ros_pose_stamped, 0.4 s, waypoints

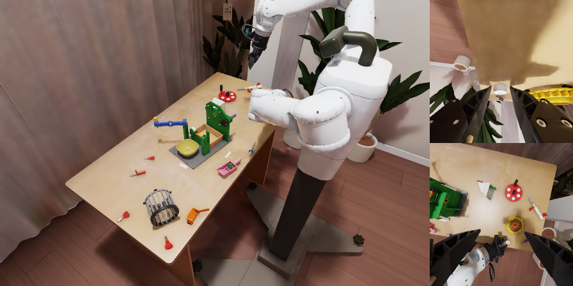R 443 -322 292, 18 0 -98, 16 -99 3, 87. L 300 -395 19, 15 -70 -70, 98 22 -1, 38. Camera -54 745 856, 41 -59 -69, -82 -57 0
right_pose: {position: {x: 0.4429, y: -0.3224, z: 0.2917}, orientation: {x: 0.992, y: 0.081, z: 0.092, w: 0.007}}
right_gripper: {position: 0.0875}
left_pose: {position: {x: 0.3001, y: -0.3946, z: 0.0193}, orientation: {x: 0.575, y: 0.721, z: -0.244, w: 0.299}}
left_gripper: {position: 0.0384}

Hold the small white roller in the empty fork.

right_pose: {position: {x: 0.4422, y: -0.3224, z: 0.2910}, orientation: {x: 0.992, y: 0.081, z: 0.091, w: 0.007}}
left_pose: {position: {x: 0.2997, y: -0.3952, z: 0.0177}, orientation: {x: 0.574, y: 0.724, z: -0.245, w: 0.293}}
left_gripper: {position: 0.0382}
